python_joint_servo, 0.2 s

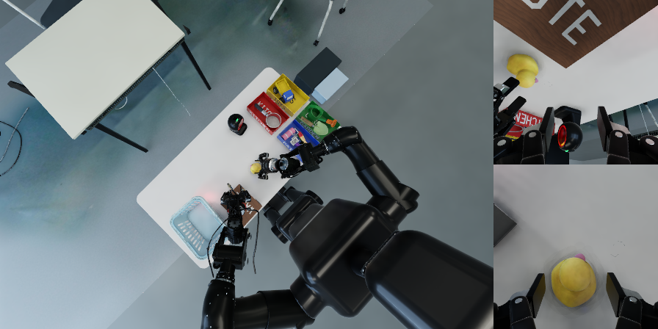R joints 71 -12 -11 82 106 -24 26, 402 -28 75, 37 34 -87, 67 -74 -1, 68. L joints -105 36 41 -106 60 -11 13, 395 135 185, 42 -33 -85, 65 76 3, 47. Camera 385 66 1047, 7 -7 -100, -71 -71 0
right.servo_j([1.247, -0.215, -0.193, 1.423, 1.851, -0.411, 0.449])
right.gripper.move(0.068)
left.servo_j([-1.839, 0.627, 0.707, -1.850, 1.056, -0.191, 0.223])
left.gripper.move(0.047)

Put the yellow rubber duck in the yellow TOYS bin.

right.servo_j([1.227, -0.184, -0.204, 1.379, 1.834, -0.398, 0.433])
left.gripper.move(0.048)
